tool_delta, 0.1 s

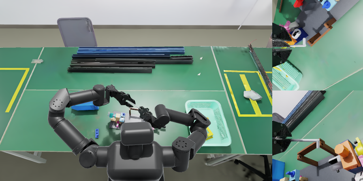R 26 1158 563, -27 65 71, -62 45 -65, 6. L -33 1110 585, 56 83 4, 62 -45 64, 21. Camera 1384, 0 84 54, 100 1 0

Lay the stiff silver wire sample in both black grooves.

R500500500500500500494 L501502508500501498499
